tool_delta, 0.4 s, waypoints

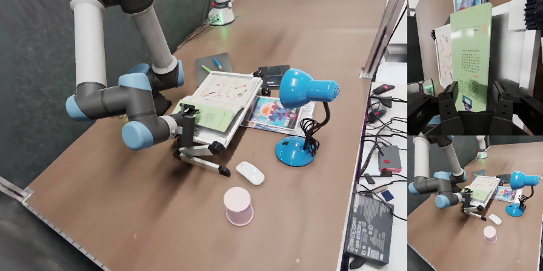R -141 545 589, 39 57 72, -27 82 -50, 50. Camera 729, -15 72 67, 98 20 0

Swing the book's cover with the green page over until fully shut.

R501414513485500501483
